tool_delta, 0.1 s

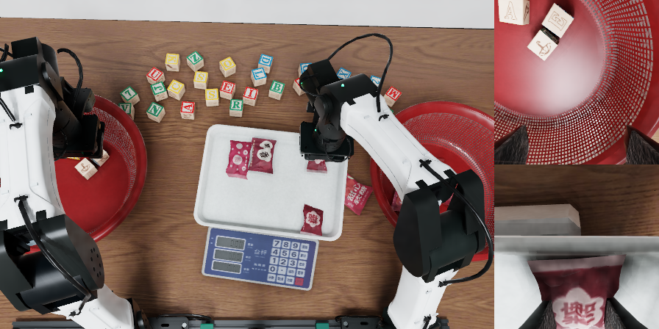R 181 818 327, 0 100 -2, 100 -1 -6, 30. L -276 728 292, 0 100 -1, 100 0 1, 62. Camera 913, 4 94 35, 100 -4 0

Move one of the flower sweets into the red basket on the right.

R505500485501504501494 L500500500500500500499
